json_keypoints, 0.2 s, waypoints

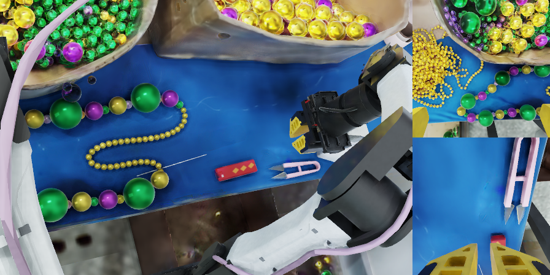R 199 -372 74, -1 14 -99, -100 3 2, 11. L 271 195 306, 45 0 -90, 1 -100 1, 94. Camera 24 202 865, 22 -44 -87, -25 -89 39
{"right": {"points": [200.3, -389.2, 192.7, 214.0, -372.9, 73.6, 183.5, -372.0, 74.2]}, "left": {"points": [217.5, 195.4, 413.3, 271.9, 137.7, 306.6, 270.2, 252.0, 305.2]}}

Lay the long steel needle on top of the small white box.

{"right": {"points": [204.1, -357.6, 193.8, 218.3, -352.2, 73.8, 188.4, -351.2, 74.1]}, "left": {"points": [217.5, 195.4, 413.4, 271.9, 137.7, 306.8, 270.2, 252.1, 305.3]}}
